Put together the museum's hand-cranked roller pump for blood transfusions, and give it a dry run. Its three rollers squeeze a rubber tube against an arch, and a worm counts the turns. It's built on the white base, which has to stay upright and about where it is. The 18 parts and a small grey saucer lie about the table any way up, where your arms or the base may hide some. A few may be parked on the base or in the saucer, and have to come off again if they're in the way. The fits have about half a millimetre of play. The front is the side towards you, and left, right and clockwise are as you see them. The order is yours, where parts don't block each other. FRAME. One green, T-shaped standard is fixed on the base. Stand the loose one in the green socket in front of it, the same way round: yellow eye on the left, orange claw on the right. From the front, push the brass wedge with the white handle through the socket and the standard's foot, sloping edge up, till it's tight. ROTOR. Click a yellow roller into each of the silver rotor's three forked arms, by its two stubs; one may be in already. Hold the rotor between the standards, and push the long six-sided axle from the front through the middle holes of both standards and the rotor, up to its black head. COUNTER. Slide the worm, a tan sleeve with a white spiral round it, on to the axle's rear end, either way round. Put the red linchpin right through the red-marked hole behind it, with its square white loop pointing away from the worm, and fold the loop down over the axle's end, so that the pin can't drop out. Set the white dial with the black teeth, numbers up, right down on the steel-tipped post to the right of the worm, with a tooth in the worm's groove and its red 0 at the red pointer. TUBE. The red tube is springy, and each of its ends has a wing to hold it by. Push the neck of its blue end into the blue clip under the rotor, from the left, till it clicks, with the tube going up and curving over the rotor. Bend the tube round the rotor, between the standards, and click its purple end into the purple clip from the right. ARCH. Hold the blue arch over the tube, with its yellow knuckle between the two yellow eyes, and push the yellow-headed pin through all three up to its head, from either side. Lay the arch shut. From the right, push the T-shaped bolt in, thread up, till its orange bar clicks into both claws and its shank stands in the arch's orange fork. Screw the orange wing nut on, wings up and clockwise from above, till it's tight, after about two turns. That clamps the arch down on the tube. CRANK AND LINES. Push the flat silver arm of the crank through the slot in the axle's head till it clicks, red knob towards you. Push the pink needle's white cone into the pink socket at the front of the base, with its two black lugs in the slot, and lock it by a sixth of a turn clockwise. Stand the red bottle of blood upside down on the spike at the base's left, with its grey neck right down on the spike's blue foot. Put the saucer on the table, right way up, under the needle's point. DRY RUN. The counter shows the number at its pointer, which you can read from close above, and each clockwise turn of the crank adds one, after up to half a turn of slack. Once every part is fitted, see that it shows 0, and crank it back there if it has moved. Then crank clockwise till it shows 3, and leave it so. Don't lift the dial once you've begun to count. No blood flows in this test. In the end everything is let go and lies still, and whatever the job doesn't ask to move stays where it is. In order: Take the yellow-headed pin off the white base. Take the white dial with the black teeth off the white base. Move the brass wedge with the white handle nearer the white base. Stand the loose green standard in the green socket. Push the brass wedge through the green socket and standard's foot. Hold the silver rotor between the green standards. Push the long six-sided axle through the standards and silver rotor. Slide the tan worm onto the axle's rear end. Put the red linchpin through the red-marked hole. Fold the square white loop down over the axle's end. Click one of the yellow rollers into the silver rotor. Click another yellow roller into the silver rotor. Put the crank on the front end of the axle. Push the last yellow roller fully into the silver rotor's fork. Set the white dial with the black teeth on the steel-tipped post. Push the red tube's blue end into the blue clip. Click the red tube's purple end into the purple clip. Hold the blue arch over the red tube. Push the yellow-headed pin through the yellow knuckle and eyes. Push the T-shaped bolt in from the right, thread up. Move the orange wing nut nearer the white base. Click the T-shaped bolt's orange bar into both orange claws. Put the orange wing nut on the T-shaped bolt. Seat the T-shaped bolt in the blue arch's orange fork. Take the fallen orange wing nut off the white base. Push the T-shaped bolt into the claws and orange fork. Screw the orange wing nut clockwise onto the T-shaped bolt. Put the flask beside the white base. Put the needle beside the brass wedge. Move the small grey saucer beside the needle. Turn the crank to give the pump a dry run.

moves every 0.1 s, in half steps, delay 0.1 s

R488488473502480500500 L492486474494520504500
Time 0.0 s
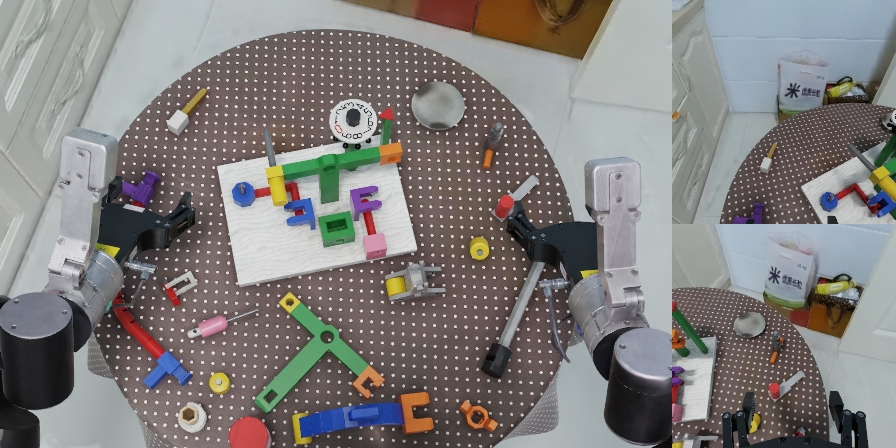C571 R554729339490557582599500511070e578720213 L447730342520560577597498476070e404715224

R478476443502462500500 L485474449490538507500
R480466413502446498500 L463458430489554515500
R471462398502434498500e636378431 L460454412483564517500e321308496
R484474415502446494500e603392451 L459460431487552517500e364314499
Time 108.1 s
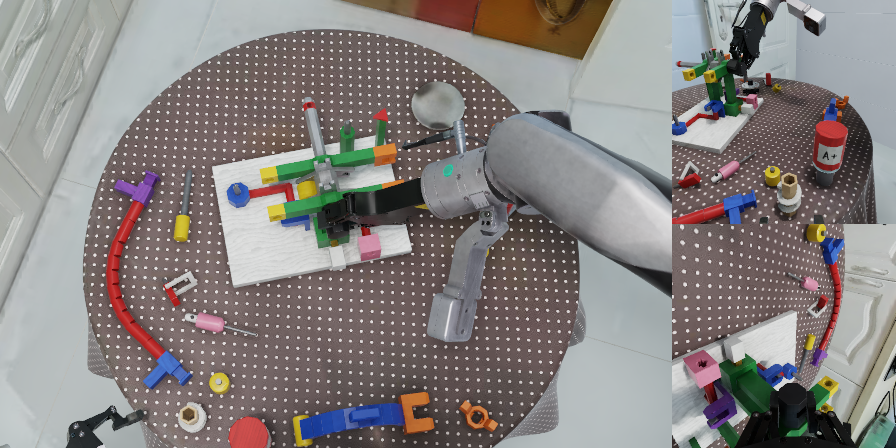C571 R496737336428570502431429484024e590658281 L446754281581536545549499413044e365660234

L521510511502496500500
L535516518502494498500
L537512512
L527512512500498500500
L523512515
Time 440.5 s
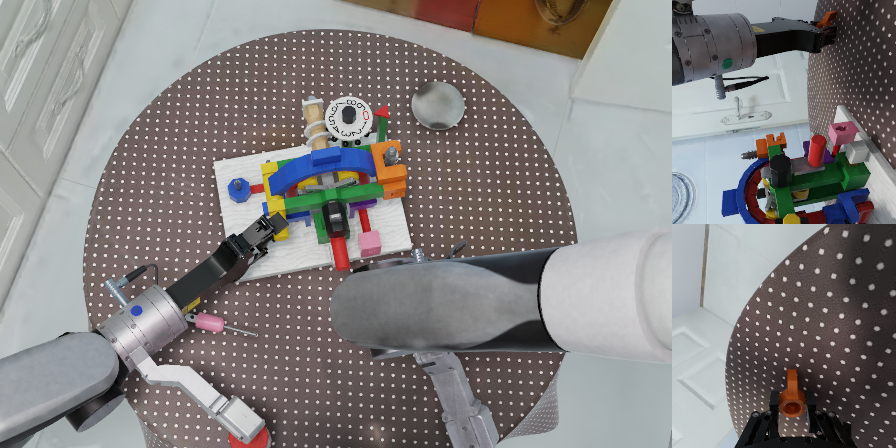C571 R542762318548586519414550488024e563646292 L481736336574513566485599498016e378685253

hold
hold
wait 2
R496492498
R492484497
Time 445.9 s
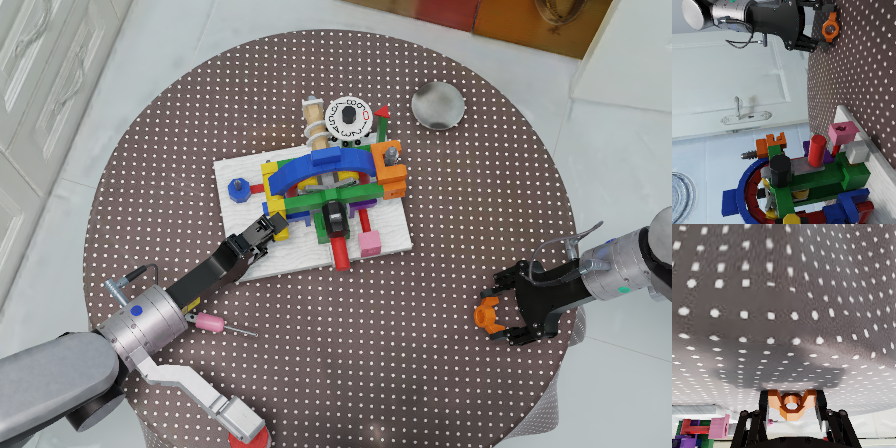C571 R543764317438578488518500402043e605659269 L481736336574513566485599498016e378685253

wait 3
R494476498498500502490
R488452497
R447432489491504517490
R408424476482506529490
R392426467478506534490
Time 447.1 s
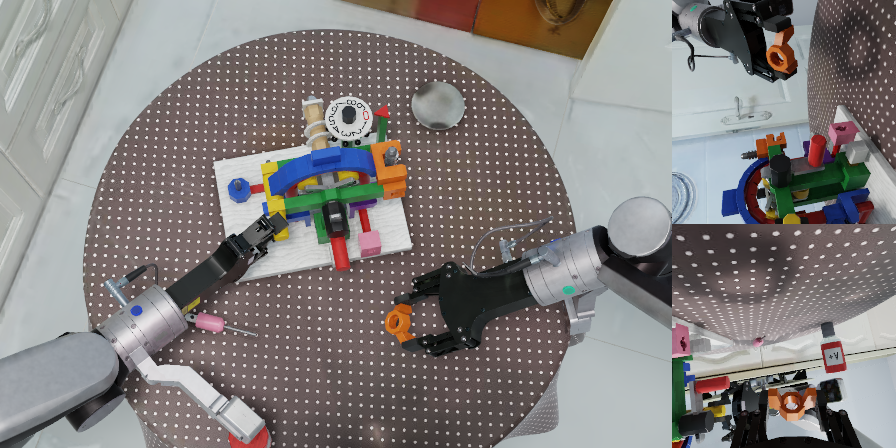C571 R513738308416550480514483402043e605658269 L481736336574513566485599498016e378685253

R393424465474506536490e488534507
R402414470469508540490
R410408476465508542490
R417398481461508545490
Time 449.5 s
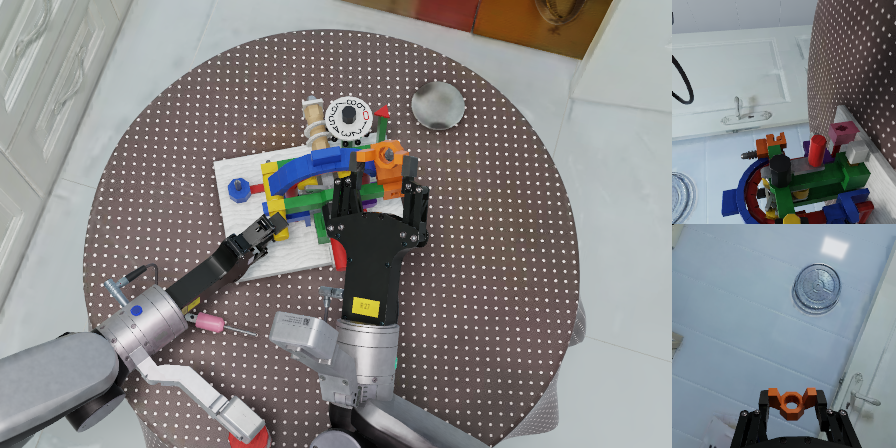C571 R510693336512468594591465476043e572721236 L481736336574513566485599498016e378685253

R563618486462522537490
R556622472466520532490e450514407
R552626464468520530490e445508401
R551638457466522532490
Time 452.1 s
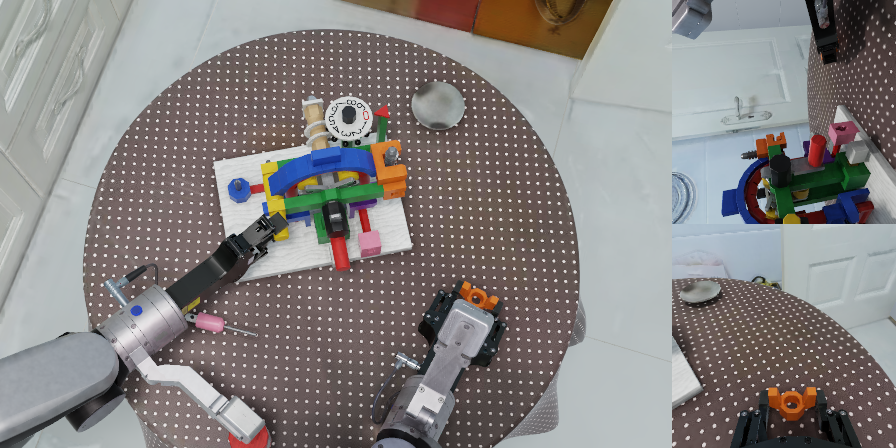C571 R538761322543540581588500452043e554723203 L481736336574513566485599498016e378685253

hold
hold
R500498500500500500492
R500498500500500500489
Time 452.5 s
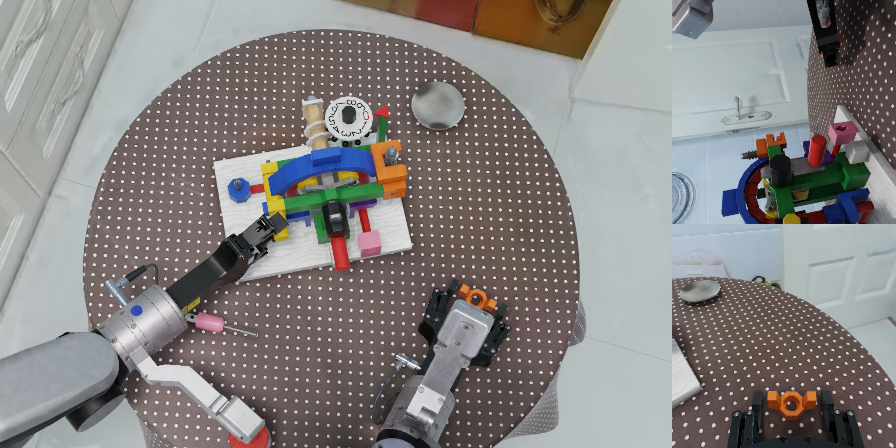C571 R538761322543540581588500452053e554723203 L481736336574513566485599498016e378685253

R500500500500500500492
hold
hold
hold
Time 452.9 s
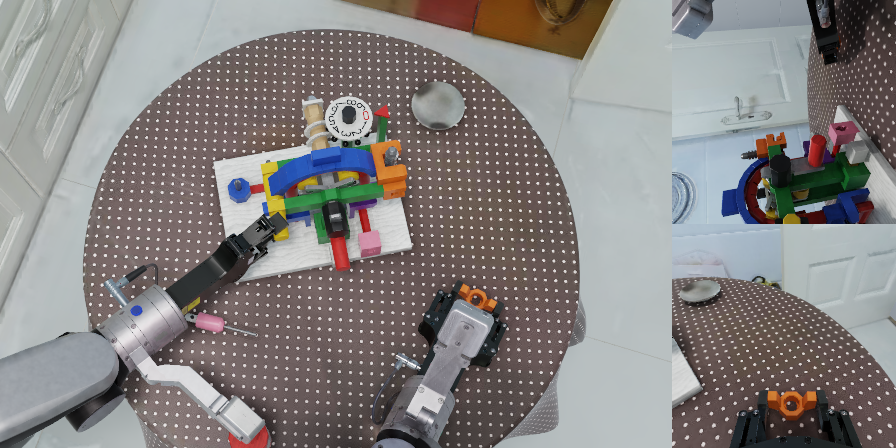C571 R538761322543540581588500452045e554723203 L481736336574513566485599498016e378685253

hold
R500500500500500500515
R500500500500500500515
R500500500500500500511
hold
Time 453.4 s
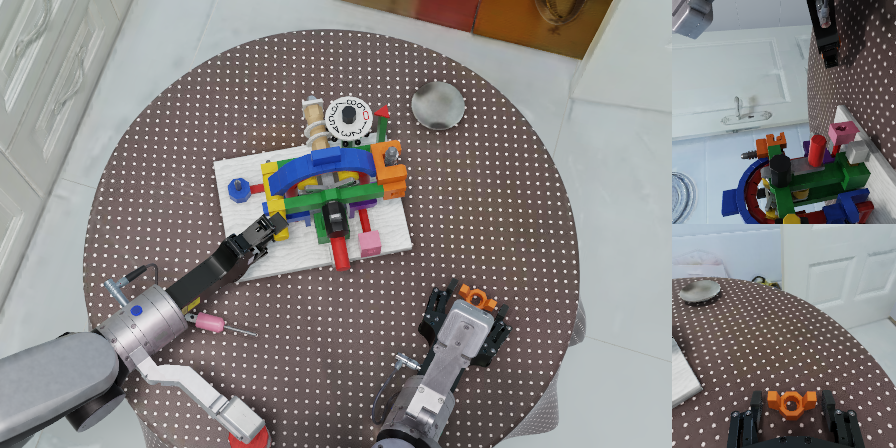C571 R538761322543540581588500452058e554723203 L481736336574513566485599498016e378685253

hold
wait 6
R495482492
R491466483
R487462481495486492500
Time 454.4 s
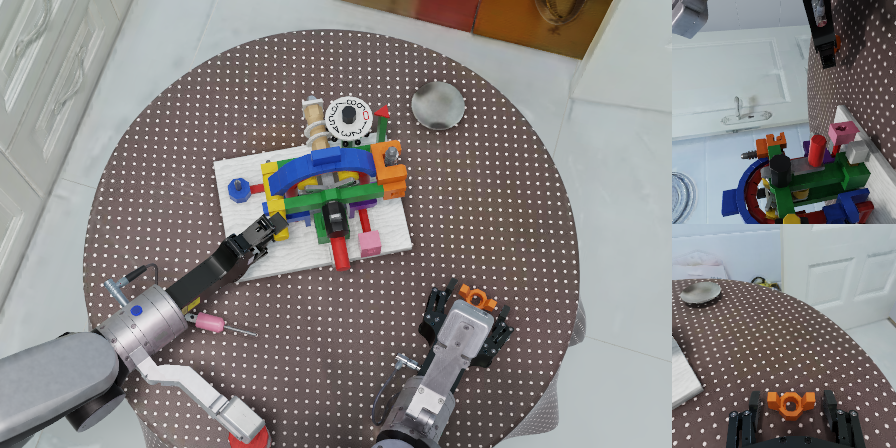C571 R538759321544540581588500452059e555723202 L481736336574513566485599498016e378685253

R489466483491474485500
R497480492484456471500
R498492500479442461500
R506494504479438457500
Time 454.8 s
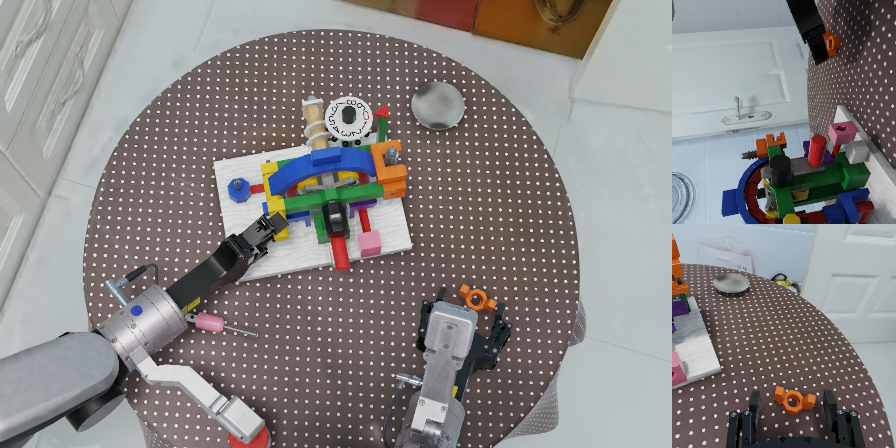C571 R535754319529543585596483476059e565721200 L481736336574513566485599498016e378685253

R504492506481438459500
R506490506481438459500
R506490506481438457500
R507488508481438457500
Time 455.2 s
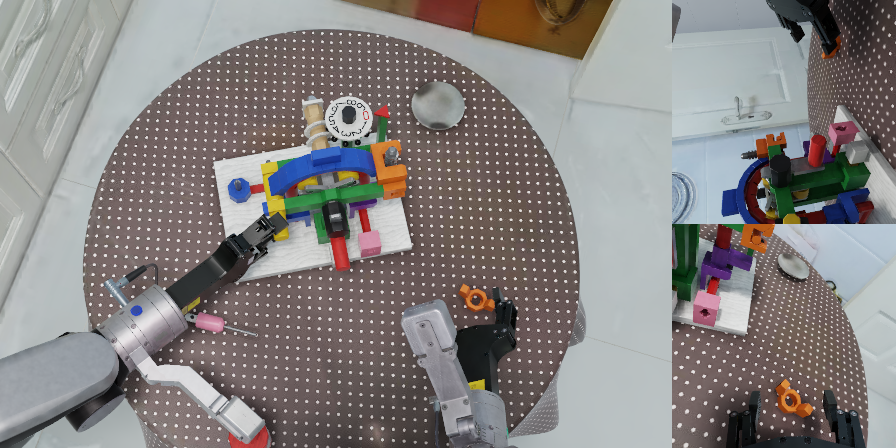C571 R535755319503552585587456524059e589712208 L481736336574513566485599498016e378685253

R509488509481436457500
R511486513483436455500
R513486515483438455500
R511486515483440457500
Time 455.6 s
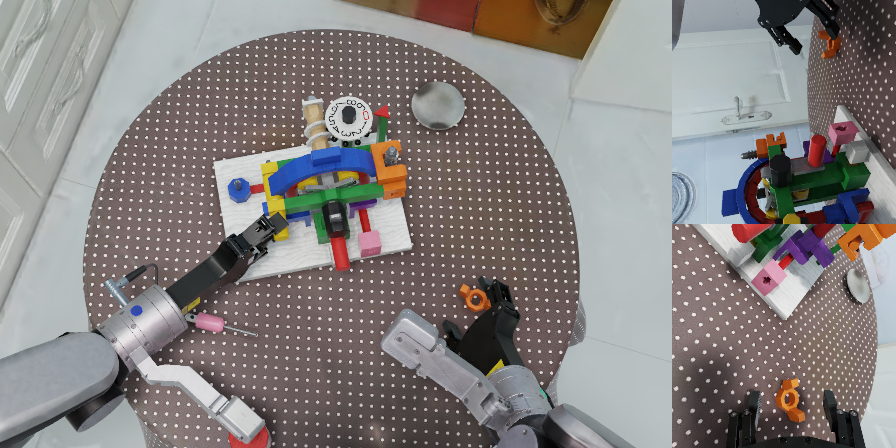C571 R534755318483568571549443566059e608697225 L481736336574513566485599498016e378685253

R513484517483440457500
R513484517483438457500
R513482521485438459500
R511484521483440459500
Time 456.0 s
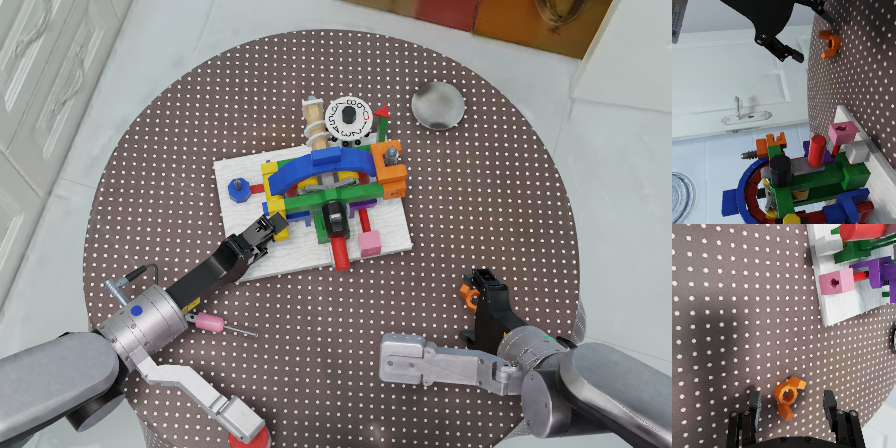C571 R535755318477584549496449586059e613683242 L481736336574513566485599498016e378685253

R507486518483440459500
R501486518483438461500
R501488516481438461500
R501488516481440461500
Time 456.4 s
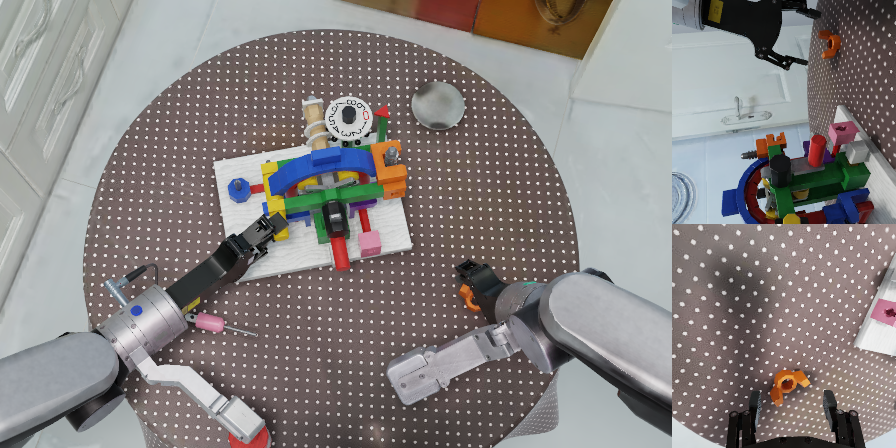C571 R537754319487596526445471578059e609677256 L481736336574513566485599498016e378685253

R499490514481440461500
R499492512486452469500
R497494510491466479500e466458554
R498496504495484488500e482462531
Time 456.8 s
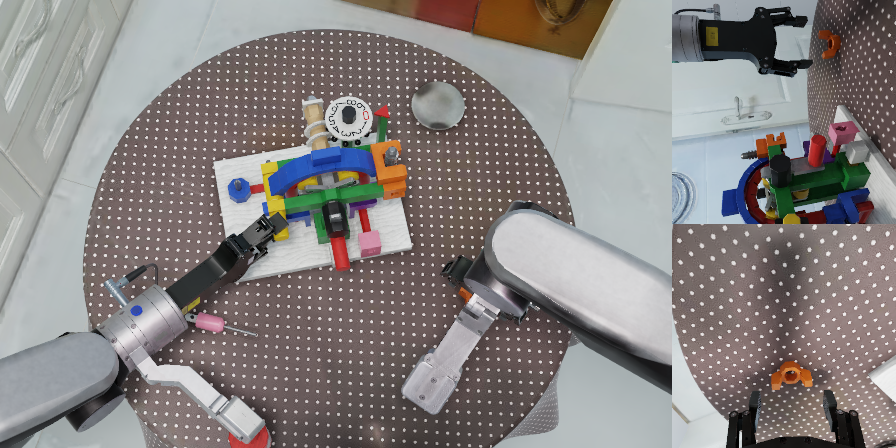C571 R538753320503599511415497553059e601674269 L481736336574513566485599498016e378685253

R501492510502496496500
hold
hold
hold
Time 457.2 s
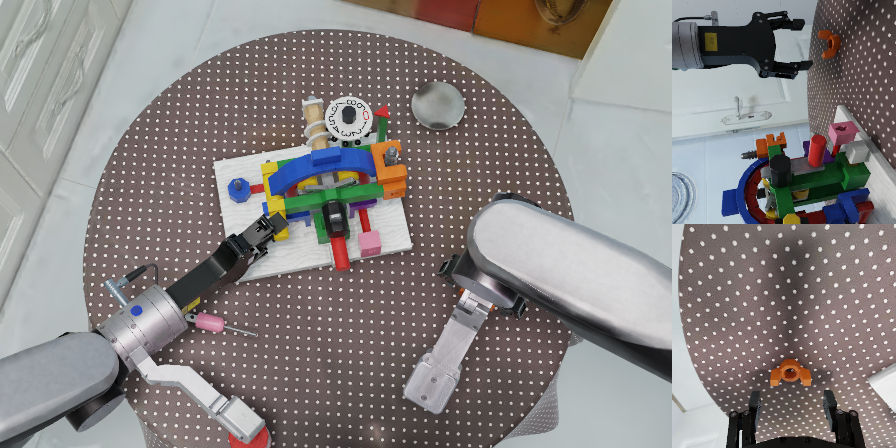C571 R537752321506599511413500549059e599670272 L481736336574513566485599498016e378685253

R502516502
R504526502
R504530500
R500524498498498500500e493476514
R500518498e491466517
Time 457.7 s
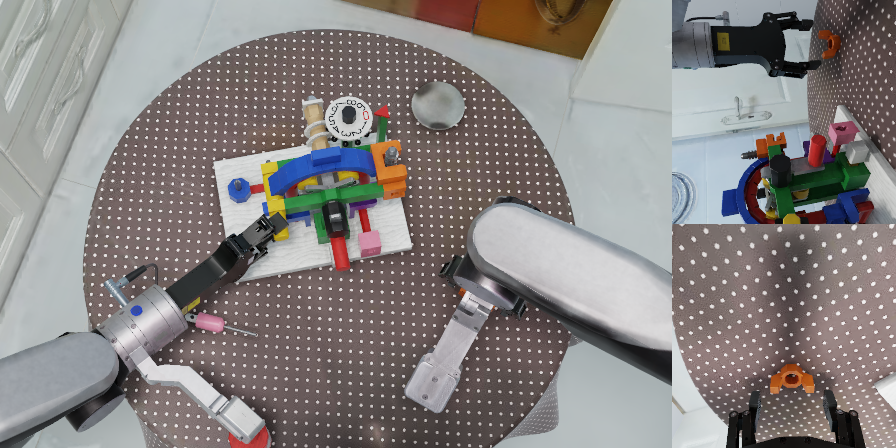C571 R538757321506599511413500550059e599671272 L481736336574513566485599498016e378685253

R505508508
R502512506
R500516502
R500516500e491480513
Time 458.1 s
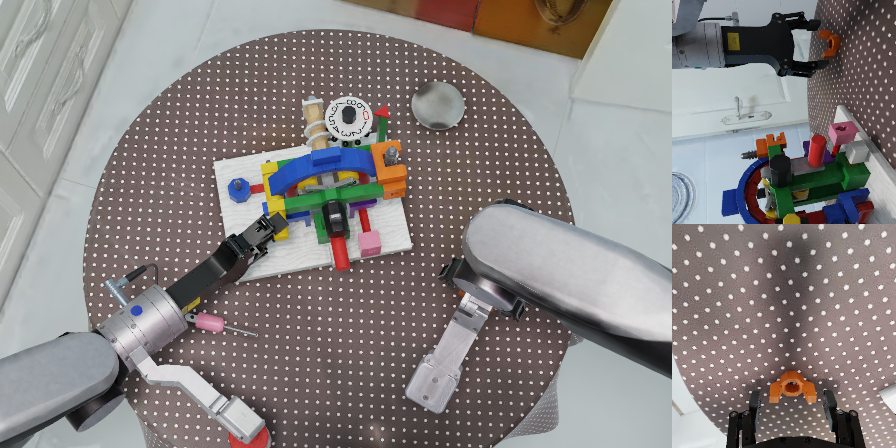C571 R538759322506599511413500549059e598667274 L481736336574513566485599498016e378685253

R498510498500498500460e493478513
R502498504502498498460
R500498502500500500460
R498500500500500500460
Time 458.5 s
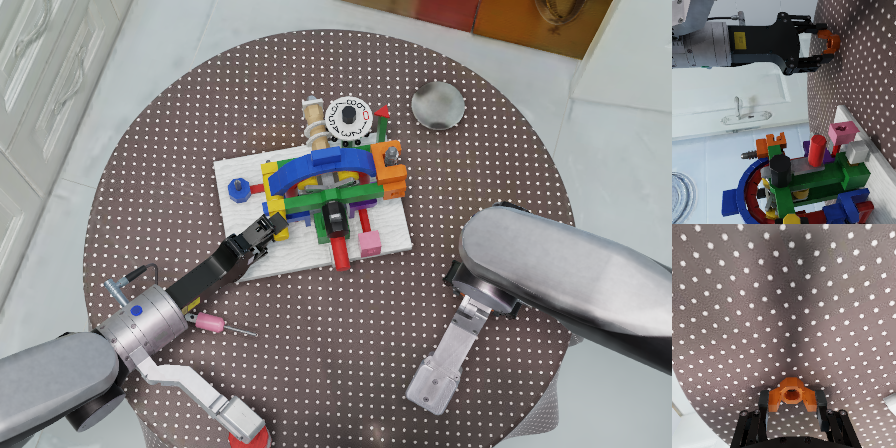C571 R539761322506599511413500549043e597665276 L481736336574513566485599498016e378685253

R498500500500500500460
R498500500500500500460
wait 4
R500472500
R500446500500498500490
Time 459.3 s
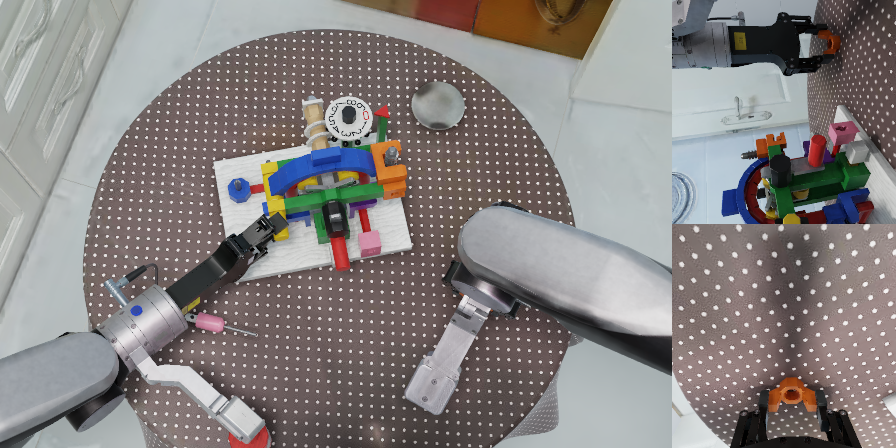C571 R538761321506599510413500549043e597664276 L481736336574513566485599498016e378685253

R489424517500470500490
R478418530500446500490e491432513
R471416540502434500490e481424519
R471418546504426500490
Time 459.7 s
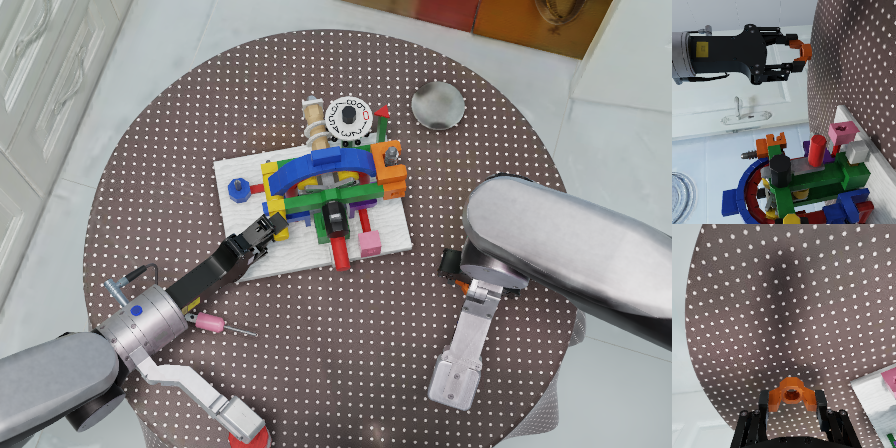C571 R535747324503599510403501524043e596656277 L481736336574513566485599498016e378685253

R469426546502424500490
R467432542502424500490
R465436542502424500490
R467440540500424500490e469486520
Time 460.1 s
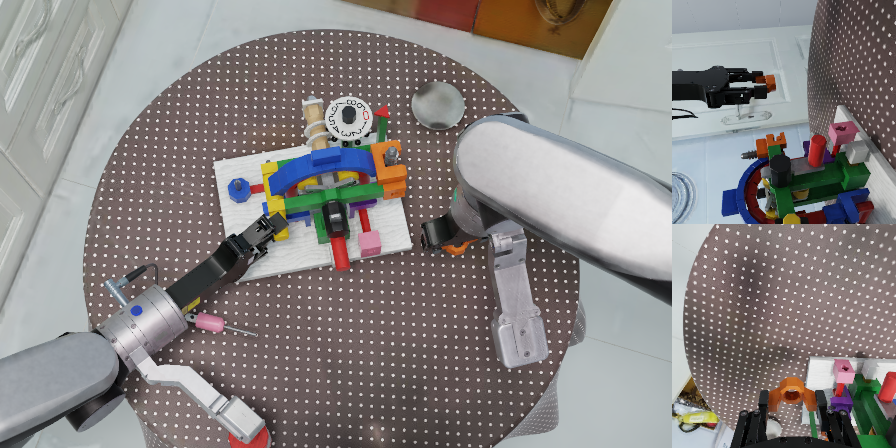C571 R530734331498599511403501475043e592648280 L481736336574513566485599498016e378685253

R464446538500424500490e445422520
R466448536500424500490
R473444540500410494490e415382512
R473436544497394492490e392376509
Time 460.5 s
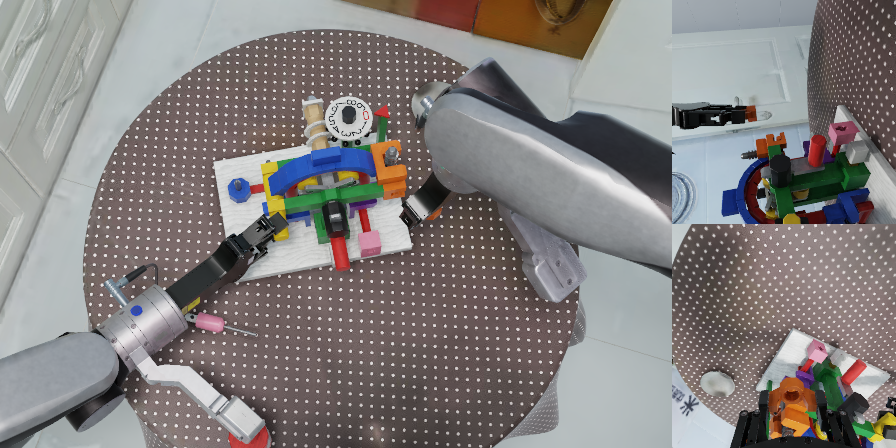C571 R521725339490599510426499433043e585640283 L481736336574513566485599498016e378685253

R473432544495378488490e378384508
R479428542495360482490e370402511
R488430535492350474490e369428513
R502436526492344468490e373458516
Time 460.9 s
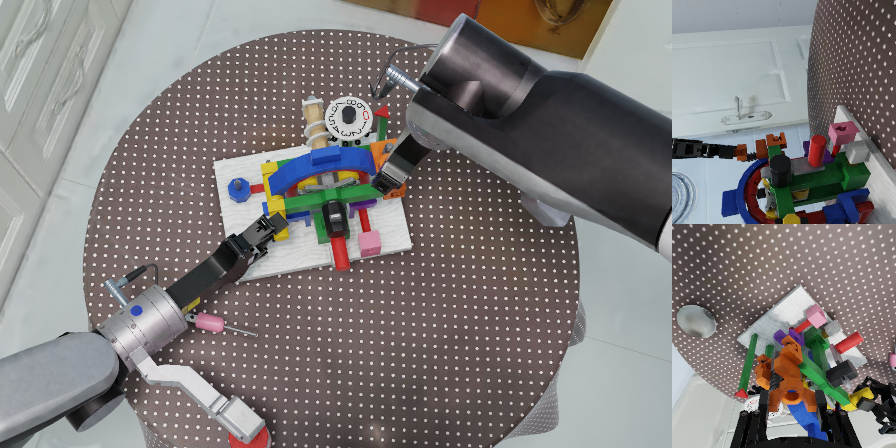C571 R512720347480597512449501414043e576631285 L481736336574513566485599498016e378685253

R519460515492368464490e395484517 L504502498
R534490504492404464490e423504517
R524510504497458480490e461512511
R504524500500492496490
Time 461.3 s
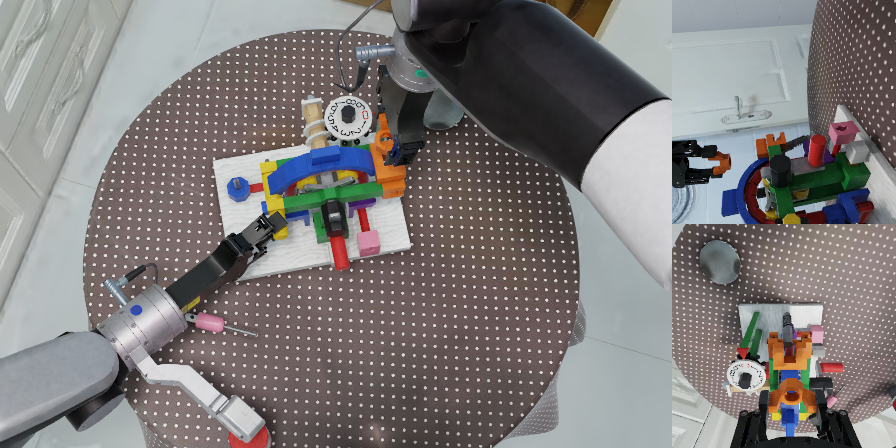C571 R511714352490599498522500402043e559627288 L481736336574513566485599498016e378685253

R502516498
R502506498
hold
hold
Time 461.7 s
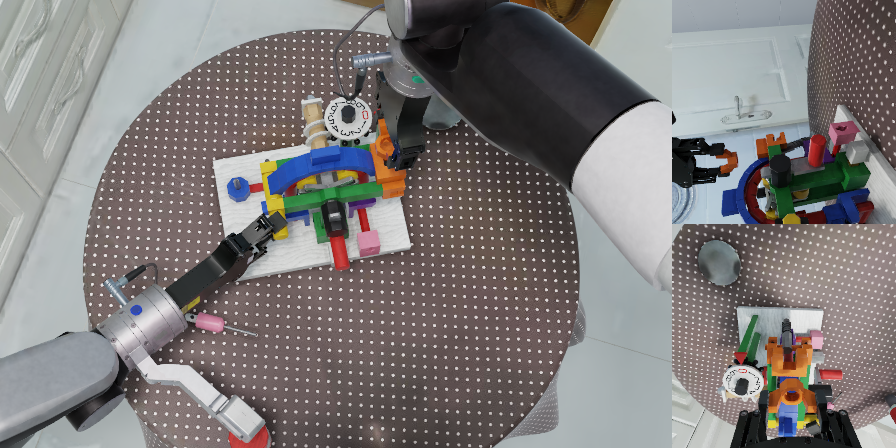C571 R511716351491600498524500403043e558628288 L481736336574513566485599498016e378685253

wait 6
R530504502500506500490
R560506502500512502490
R568506503500516502490
R556524500500514500490
R544546495500514500490
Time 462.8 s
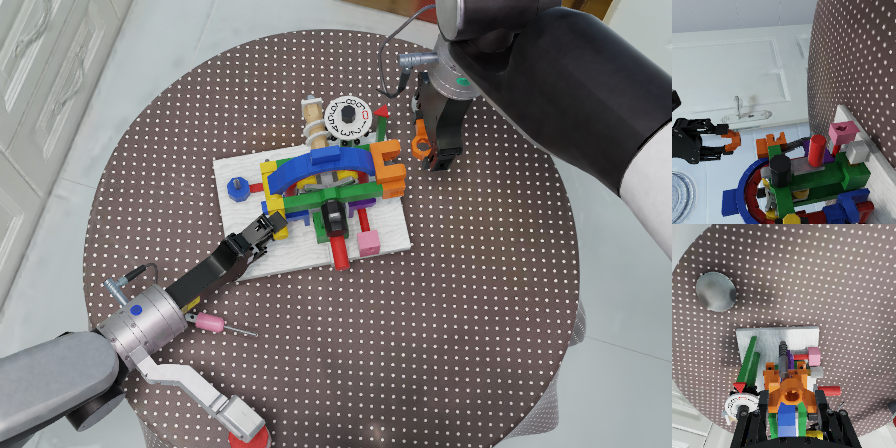C571 R520718352490599498517500401043e565628287 L481736336574513566485599498016e378685253

R535550490498512500490
R527556488498510500490
R521564489500512500490
R521572483498512500490e528542504
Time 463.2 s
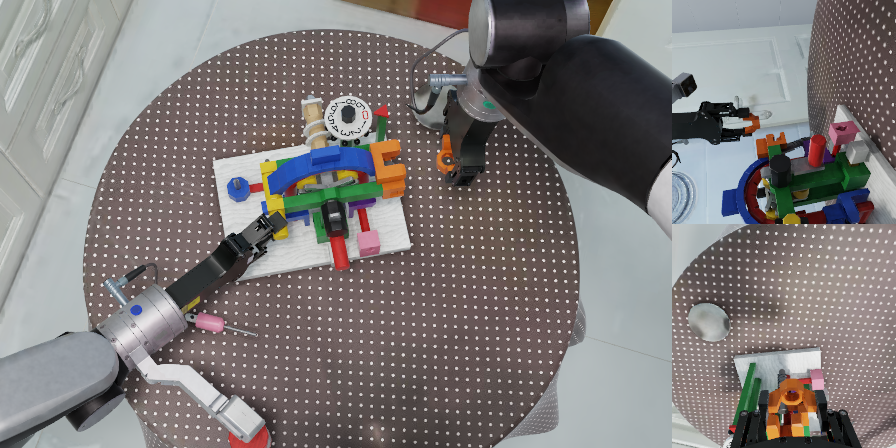C571 R528728351490599500507501400043e571632287 L481736336574513566485599498016e378685253

R513546487498506500490e522534503
R507546489498506502490
R510558493500508502490
R513564487498508500490
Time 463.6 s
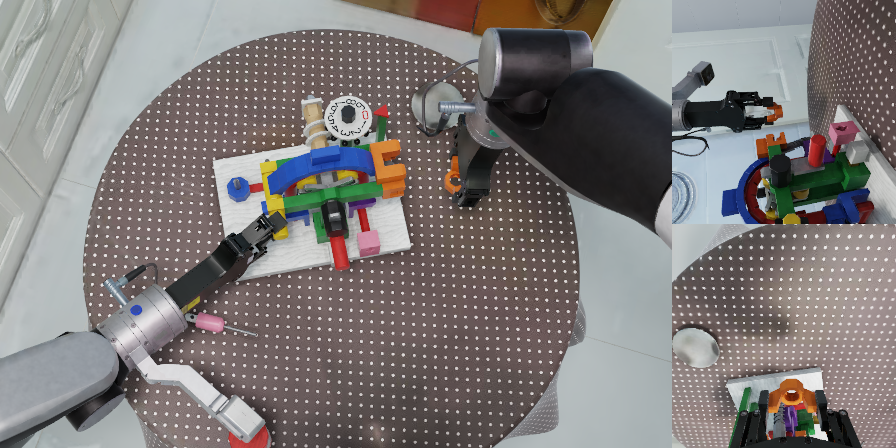C571 R531738350490599501503501400043e574638288 L481736336574513566485599498016e378685253

R509560489
R504554494
R500548496
R498528498
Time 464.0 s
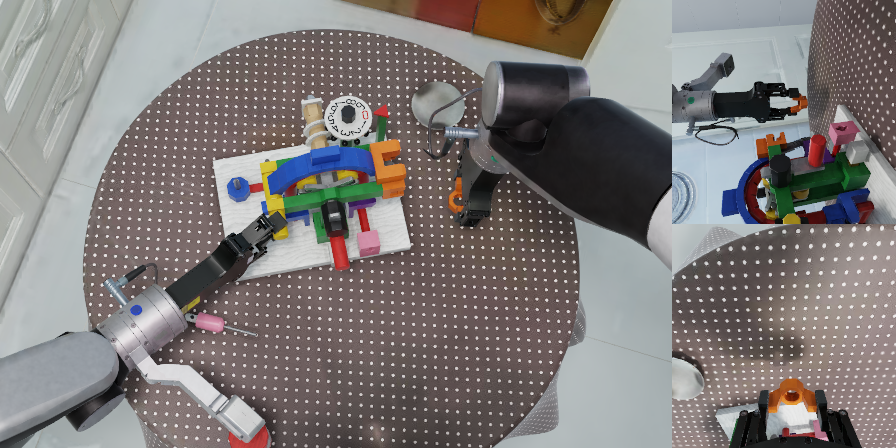C571 R533751348490599500499500400043e575645289 L481736336574513566485599498016e378685253

R498522498
R498522500
R496522498
R496518500
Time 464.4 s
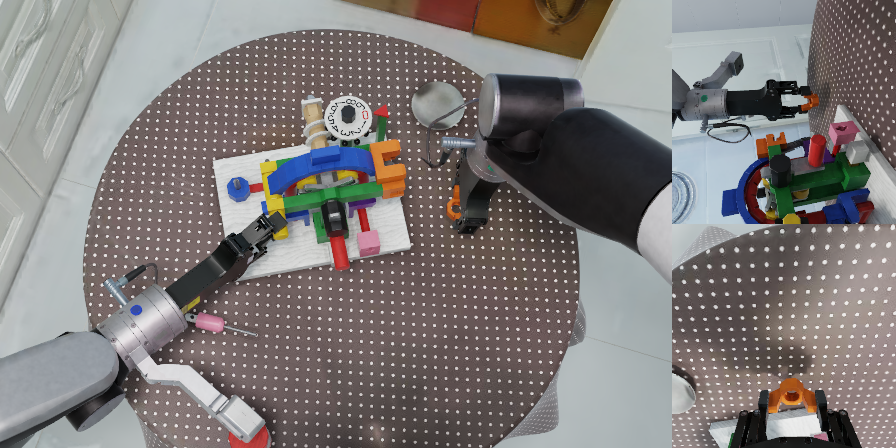C571 R533756348490599500499500400043e574648289 L481736336574513566485599498016e378685253

R498516500
R498516500
R498516500
R496516500
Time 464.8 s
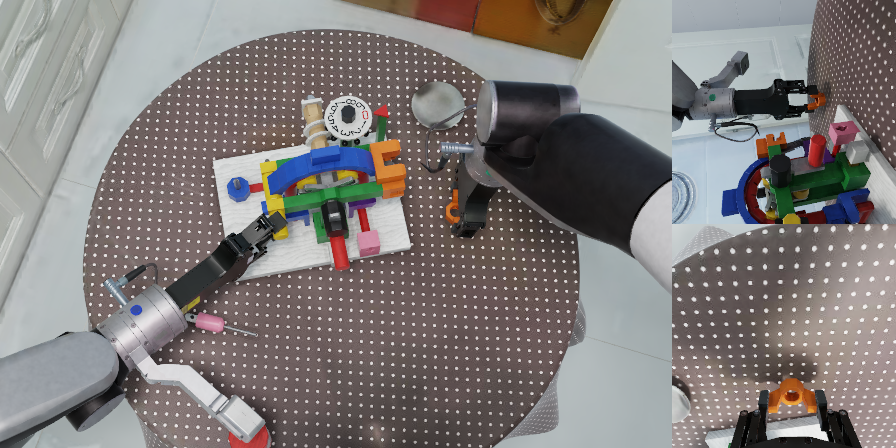C571 R534758348490599500499500400043e573650290 L481736336574513566485599498016e378685253

R498510500
hold
hold
hold
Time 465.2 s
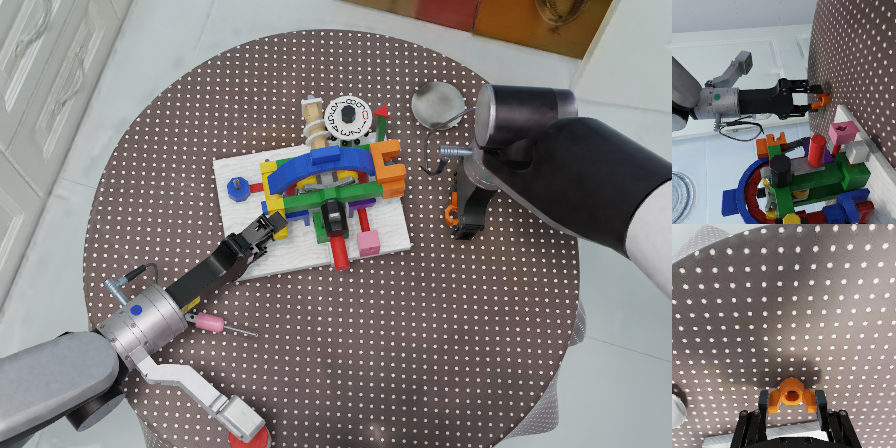C571 R533760348490599500499500400043e573651290 L481736336574513566485599498016e378685253

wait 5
R500502500
R500508500
R500510498
R500512498
R500508498
R500500500
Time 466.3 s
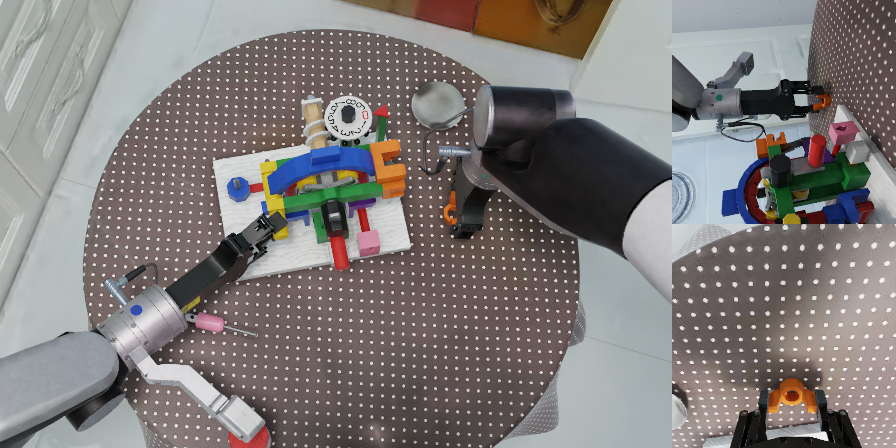C571 R533761349490599501499500400043e572652290 L481736336574513566485599498016e378685253

hold
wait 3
R500500500500500500516
R500500500500500500516
R500500500500500500514
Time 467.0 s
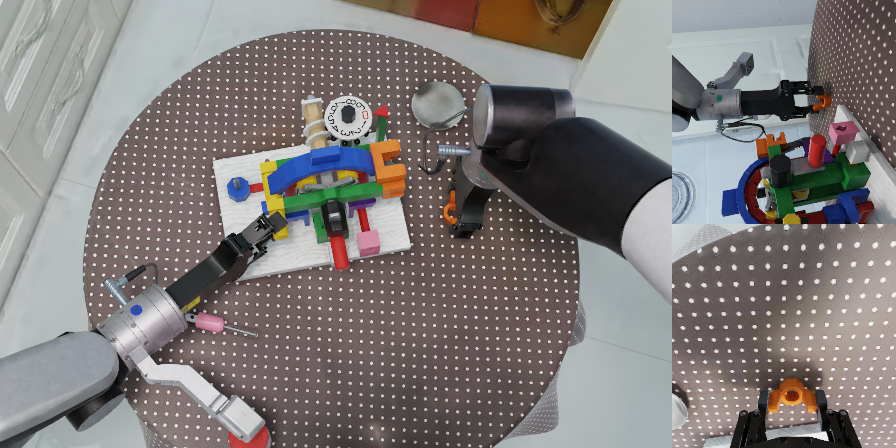C571 R533761349490599500499500400049e572652290 L481736336574513566485599498016e378685253

hold
hold
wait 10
R498470500
R496440500500498504500
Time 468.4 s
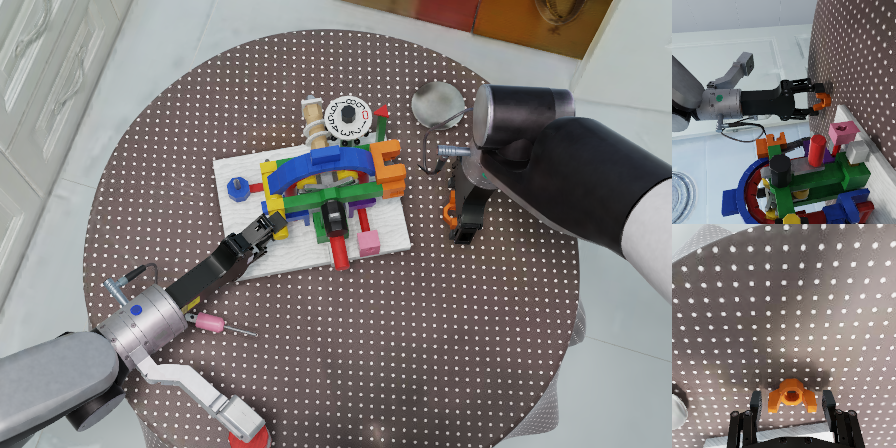C571 R533761348490599500499500400057e572651290 L481736336574513566485599498016e378685253

R481432511501492514476
R469440514500486524476
R459450515498484528484
R459454519498482530500
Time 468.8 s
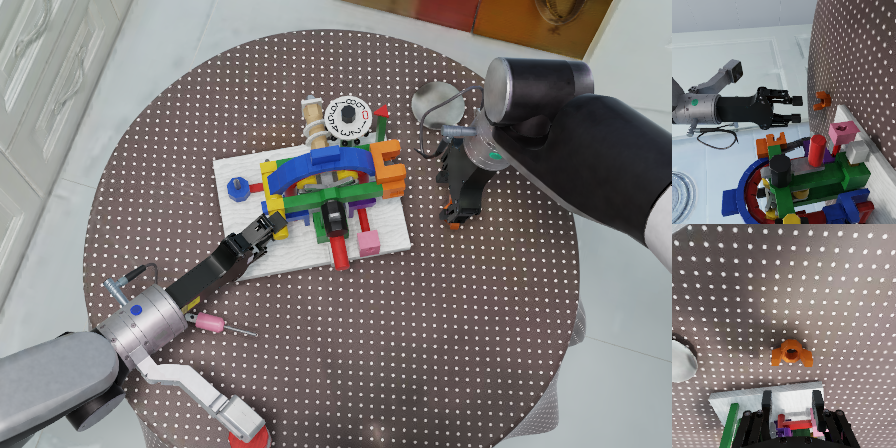C571 R528749349478598498508499400036e575647289 L481736336574513566485599498016e378685253

R459468517498484532500
R461482513496486532500
R468510508494492530500
R478530505496498526500
